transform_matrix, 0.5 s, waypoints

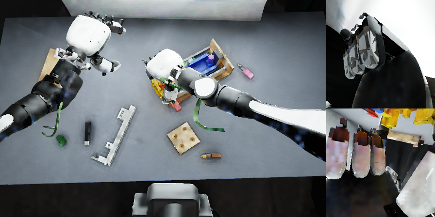R 470 37 64, -31 52 -79, -86 -50 0, 67, tips 37 118 71, 38 26 80, 25 72 4, 39 72 -9, 55 69 -26. L 547 151 191, 12 -79 -61, 84 -25 48, 72, tips 24 -121 73, 30 -26 75, 17 -69 6, 32 -69 -7, 46 -70 -20. Camera 155 8 867, 29 2 -96, 0 -100 -2
right matrix: 0.396 -0.865 -0.309 0.470 -0.687 -0.503 0.525 0.037 -0.609 0.004 -0.793 0.064; gripper: 0.067; thumb: 0.037 0.118 0.071; index: 0.038 0.026 0.080; middle: 0.025 0.072 0.004; ring: 0.039 0.072 -0.009; little: 0.055 0.069 -0.026
left matrix: 0.533 0.838 0.116 0.547 0.564 -0.251 -0.787 0.151 -0.630 0.485 -0.606 0.191; gripper: 0.072; thumb: 0.024 -0.121 0.073; index: 0.030 -0.026 0.075; middle: 0.017 -0.069 0.006; ring: 0.032 -0.069 -0.007; little: 0.046 -0.070 -0.020

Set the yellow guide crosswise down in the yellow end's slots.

right matrix: 0.406 -0.862 -0.303 0.467 -0.691 -0.506 0.515 0.041 -0.598 0.000 -0.802 0.054; gripper: 0.024
left matrix: 0.533 0.838 0.117 0.547 0.564 -0.250 -0.787 0.151 -0.630 0.485 -0.606 0.191; gripper: 0.073; index: 0.030 -0.027 0.075
